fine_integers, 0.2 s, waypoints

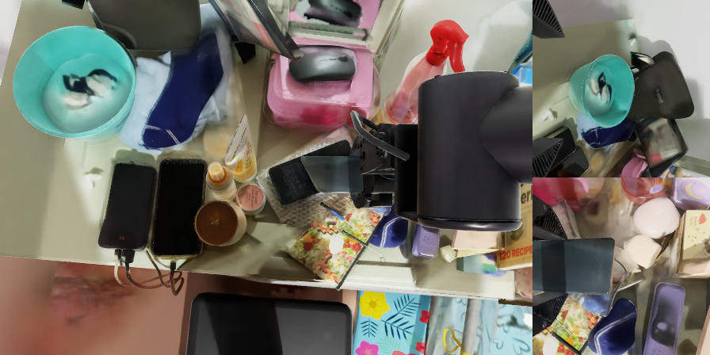R 358 -103 63, 13 9 -99, -99 -6 -13, 60. L 268 447 227, 76 -30 -58, -38 -93 0, 103. Camera 177 30 731, 24 2 -97, 9 -100 0
35847,-10323,6344,-21872,20374,-503,6018,26809,44724,22689,25984,-5116,13432,10300

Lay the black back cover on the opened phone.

35847,-7974,5961,-23708,18603,-837,1984,26809,44724,22689,25984,-5116,13431,10300
